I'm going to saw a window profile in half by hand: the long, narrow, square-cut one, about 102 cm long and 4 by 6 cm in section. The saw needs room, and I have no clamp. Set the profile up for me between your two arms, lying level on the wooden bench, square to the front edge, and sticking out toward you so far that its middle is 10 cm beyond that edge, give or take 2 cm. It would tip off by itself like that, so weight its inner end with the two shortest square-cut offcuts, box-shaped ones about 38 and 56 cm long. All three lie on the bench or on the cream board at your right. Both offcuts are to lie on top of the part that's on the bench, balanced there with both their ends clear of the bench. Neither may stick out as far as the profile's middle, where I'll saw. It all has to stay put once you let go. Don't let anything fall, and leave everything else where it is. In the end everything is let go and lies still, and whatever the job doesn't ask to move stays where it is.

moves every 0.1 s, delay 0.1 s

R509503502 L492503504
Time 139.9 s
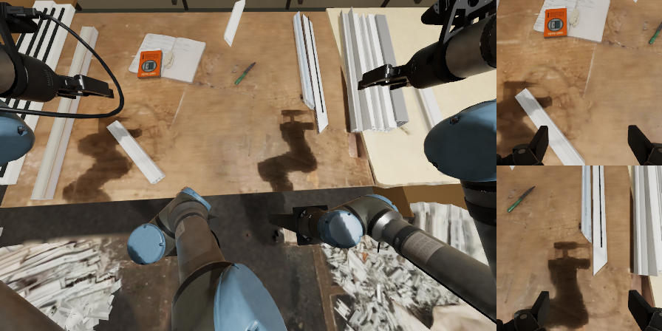C573 R585588334497589546600502504087 L403589324498588548600500503088

R519506504 L485506509
R539513507498501500500 L468513518
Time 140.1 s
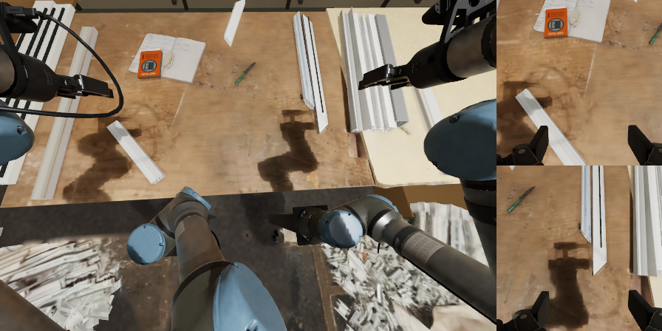C573 R588589334497589546600501504087 L401590325498588548600500503088

R552517510497501500500 L458518524
R568522513496501500500 L444523530
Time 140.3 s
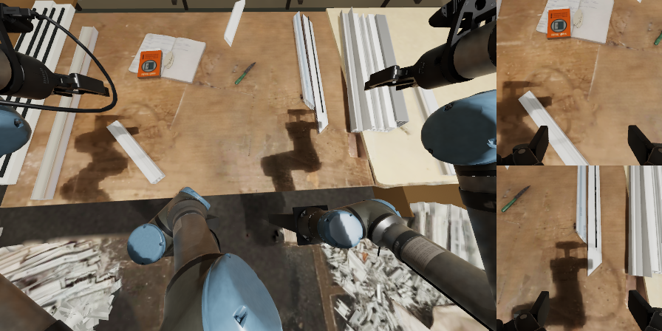C573 R597592336497590544600501503087 L394593329498588548600500503088

R573522514497500500500 L439525533501499500500
R577524515497501500500 L434526535
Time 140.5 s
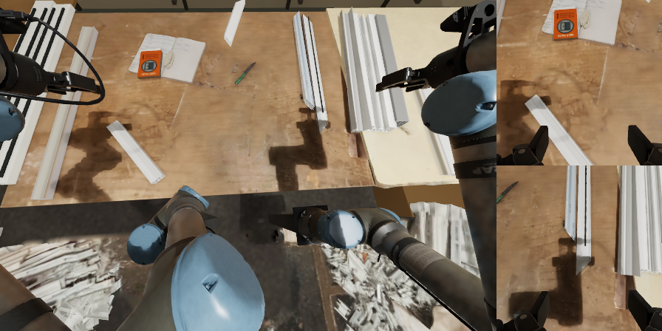C573 R610596339497591542600501503087 L383597335498588548600500504088

R577524515497501499500 L435526536
R577524515496501499500 L435526536
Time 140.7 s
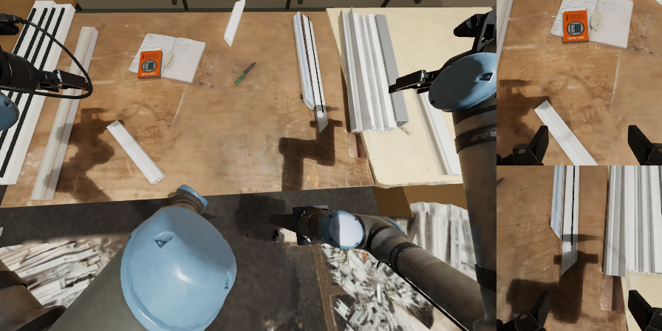C573 R624601342498592540600501502087 L371602342498587549600500504088

R577523514496500500500 L435526536
R577523515496501500500 L434526536501499500500
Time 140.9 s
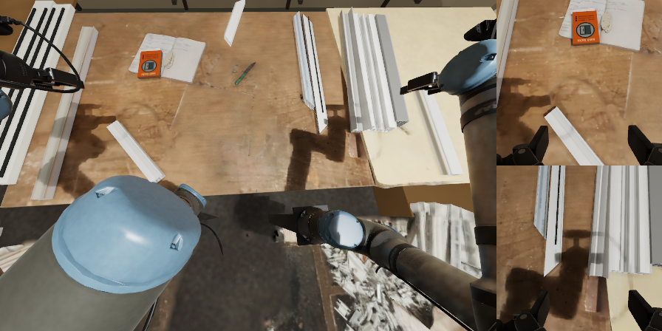C573 R638605344499593538600501502087 L359607348498587549600500504088

R577524515497501500500 L435526536
R577524515497501500500 L435526535
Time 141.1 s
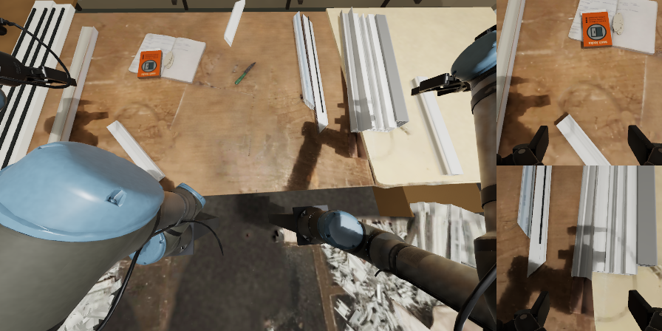C573 R652610347499594535600501501087 L347612355497587550600500505088

R577524514497501500500 L435526535
R577524515497501500500 L435526535
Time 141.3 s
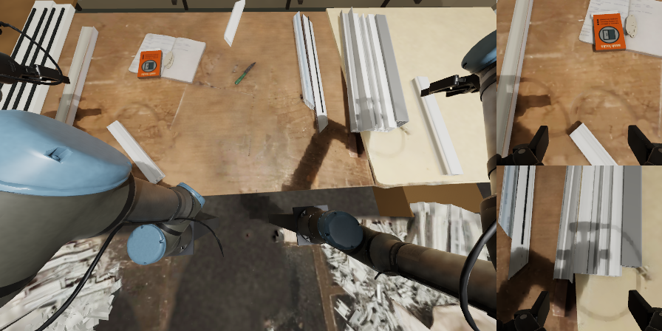C573 R666614350499594534600501501087 L335617361497587550600500505088

R576525514496501500500 L435526536
R577525514496500500500 L435526536501499500500
